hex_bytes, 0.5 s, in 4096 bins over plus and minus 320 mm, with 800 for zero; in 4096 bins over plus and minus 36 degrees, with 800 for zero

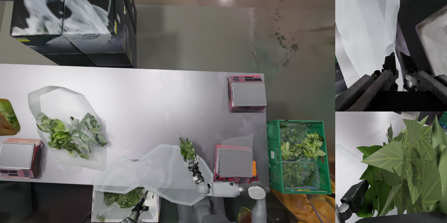R 170 1375 -177, -31 47 83, 83 -30 48, 88. L -180 1438 -507, 40 69 61, -37 73 -57, 9. Camera 1458, 0 99 13, 100 0 0

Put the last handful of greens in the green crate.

80080083B802801801000800800800800800800FFF
